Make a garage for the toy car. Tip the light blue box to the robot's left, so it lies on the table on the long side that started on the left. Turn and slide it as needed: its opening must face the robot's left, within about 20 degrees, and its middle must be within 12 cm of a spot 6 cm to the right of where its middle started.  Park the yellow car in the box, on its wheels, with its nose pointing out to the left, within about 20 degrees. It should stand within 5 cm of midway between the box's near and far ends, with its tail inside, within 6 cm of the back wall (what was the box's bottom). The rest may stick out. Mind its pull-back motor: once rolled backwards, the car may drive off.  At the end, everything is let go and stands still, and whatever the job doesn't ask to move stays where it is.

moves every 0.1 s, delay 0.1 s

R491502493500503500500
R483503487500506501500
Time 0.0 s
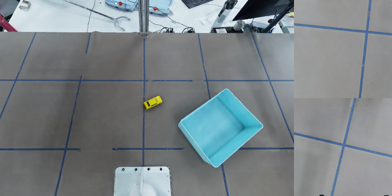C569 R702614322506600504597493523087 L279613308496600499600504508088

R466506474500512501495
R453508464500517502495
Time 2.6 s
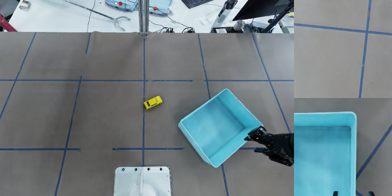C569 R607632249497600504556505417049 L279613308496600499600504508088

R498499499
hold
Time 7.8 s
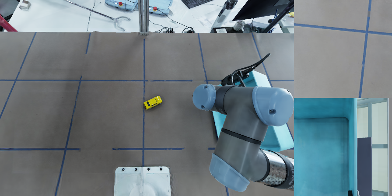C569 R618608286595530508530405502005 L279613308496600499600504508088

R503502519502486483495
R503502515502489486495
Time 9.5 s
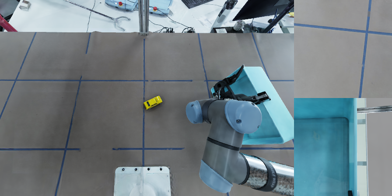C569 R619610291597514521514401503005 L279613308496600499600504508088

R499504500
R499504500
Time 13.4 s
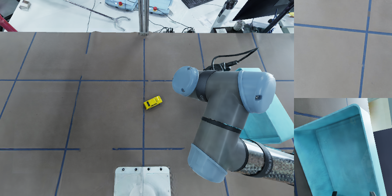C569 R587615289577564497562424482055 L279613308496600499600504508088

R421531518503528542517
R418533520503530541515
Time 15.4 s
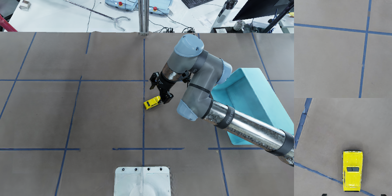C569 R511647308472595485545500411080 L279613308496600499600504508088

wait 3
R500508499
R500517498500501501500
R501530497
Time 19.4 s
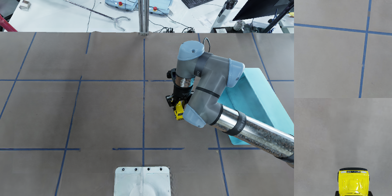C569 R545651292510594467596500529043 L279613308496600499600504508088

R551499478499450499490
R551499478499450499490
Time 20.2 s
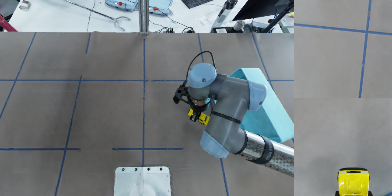C569 R569652283533593484543500590043 L279613308496600499600504508088

R553505502500449499490
R552506506500449499490
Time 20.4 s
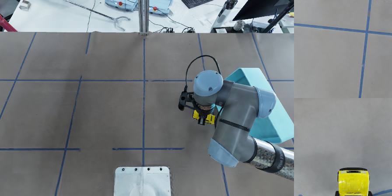C569 R576652282535593492523500597043 L279613308496600499600504508088

R550507509500455499490
R549507510500462499490
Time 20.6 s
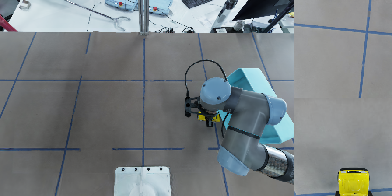C569 R582653283537593499502500600043 L279613308496600499600504508088

R541506509500473499490
R534505508500483500490
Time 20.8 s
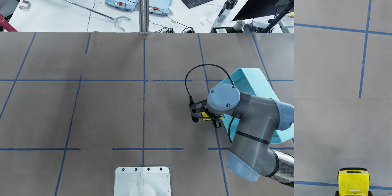C569 R588654284537593505487500599043 L279613308496600499600504508088

R523503505500491500490
R515501503500496500490
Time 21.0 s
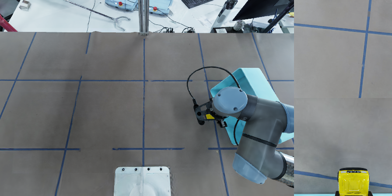C569 R591655285536593507480500598043 L279613308496600499600504508088

R508500502
R504500502
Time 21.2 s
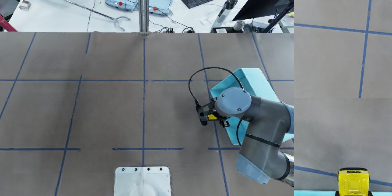C569 R593655285536593507479500598043 L279613308496600499600504508088

R502499501
hold
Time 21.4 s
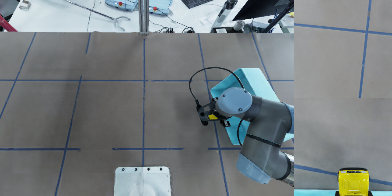C569 R593655286536593508479500598043 L279613308496600499600504508088

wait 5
R509504501
R517507503
R525511505
R532514506
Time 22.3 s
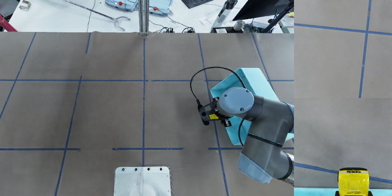C569 R596655286536593508479500598043 L279613308496600499600504508088

R533515506
R532515505
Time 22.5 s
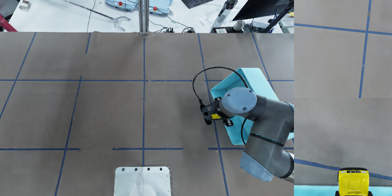C569 R599657287536593508479500598043 L279613308496600499600504508088

R527517504
R521519503
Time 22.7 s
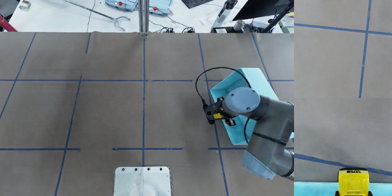C569 R603659288536593508479500598043 L279613308496600499600504508088

R514519502
R508519501
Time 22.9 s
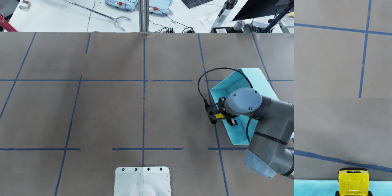C569 R606661288536593508479500598043 L279613308496600499600504508088

R505516500
R502513500
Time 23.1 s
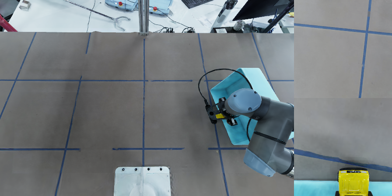C569 R606663288536593508479500598043 L279613308496600499600504508088

R501510499
R500506499
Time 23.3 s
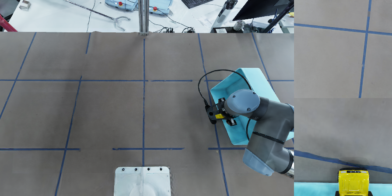C569 R607664288536593508479500598043 L279613308496600499600504508088

R500504499
R500503499
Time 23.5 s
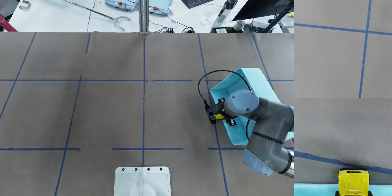C569 R607665288536593508479500598043 L279613308496600499600504508088

R500502500
hold
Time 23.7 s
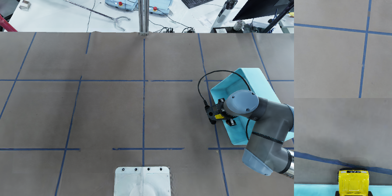C569 R607665288536593508479500598043 L279613308496600499600504508088

R500501500500500500529
R499500500500500500529
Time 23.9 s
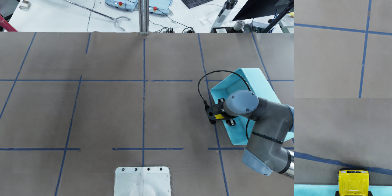C569 R607665288536593508479500598043 L279613308496600499600504508088

R499499500500500500529
R499498500500500500529
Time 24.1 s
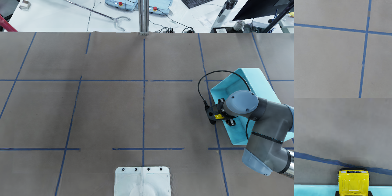C569 R607665288536593508479500598044 L279613308496600499600504508088

R495491499500500500527
R491484498500500500512
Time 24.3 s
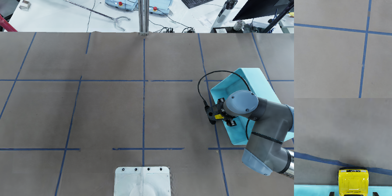C569 R607665288536593508479500598072 L279613308496600499600504508088

R479469496
R469457494
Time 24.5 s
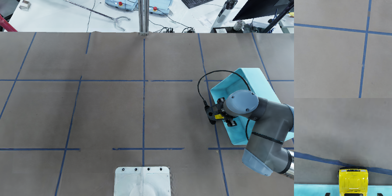C569 R606663288536593508479500598071 L279613308496600499600504508088

R458448491
R451443489
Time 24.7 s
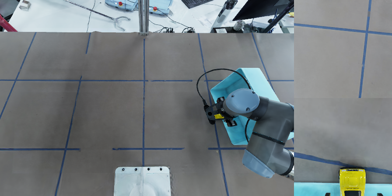C569 R602658287536593507479500598072 L279613308496600499600504508088

R451447489
R453451489
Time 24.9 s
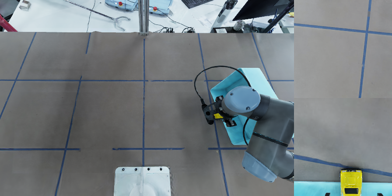C569 R595651286536593507479500598072 L279613308496600499600504508088

R461461491
R469468493
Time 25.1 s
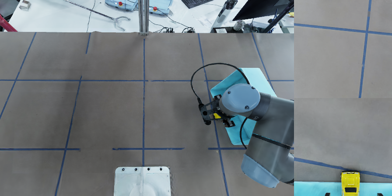C569 R590646284536593507479500598072 L279613308496600499600504508088

R479479495
R487486497
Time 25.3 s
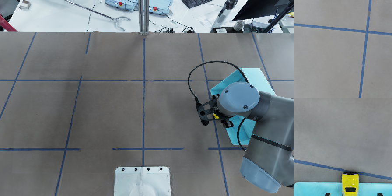C569 R586642284536593507479500598072 L279613308496600499600504508088

R493492499
R496496499
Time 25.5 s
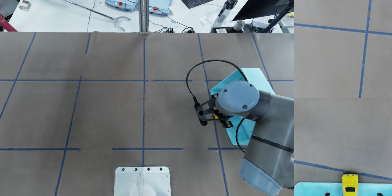C569 R585641283536593507479500598072 L279613308496600499600504508088

R498497500
hold
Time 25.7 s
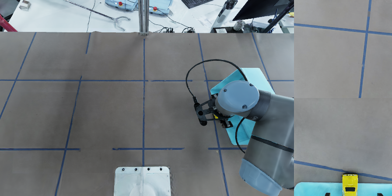C569 R585641283536593507479500598072 L279613308496600499600504508088

hold
hold
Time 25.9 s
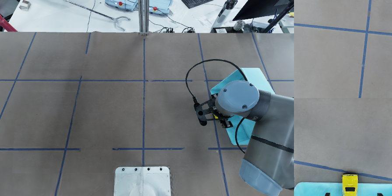C569 R585640283536593508479500598072 L279613308496600499600504508088

hold
hold
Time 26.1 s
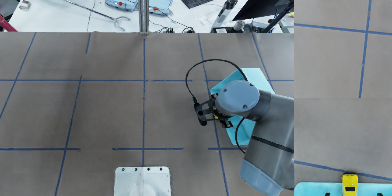C569 R585640283536593508479500598072 L279613308496600499600504508088

hold
hold
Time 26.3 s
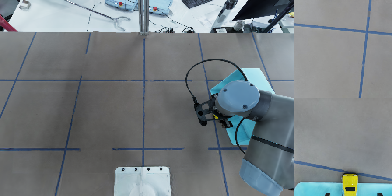C569 R585640283536593508479500598072 L279613308496600499600504508088

hold
hold
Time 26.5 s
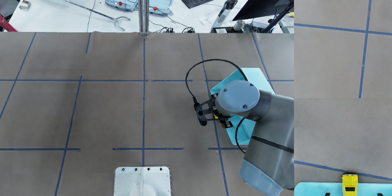C569 R585640283536593508479500598072 L279613308496600499600504508088

hold
hold
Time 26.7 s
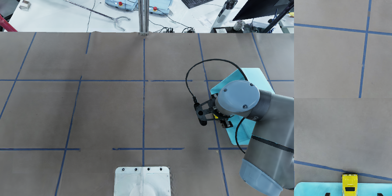C569 R585640283536593508479500598072 L279613308496600499600504508088

hold
hold
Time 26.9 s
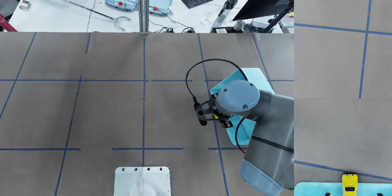C569 R585640283536593508479500598072 L279613308496600499600504508088

hold
hold
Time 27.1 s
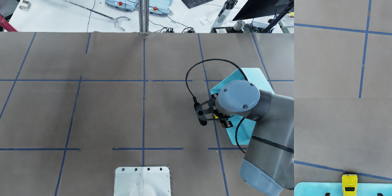C569 R585640283536593508479500598072 L279613308496600499600504508088

done
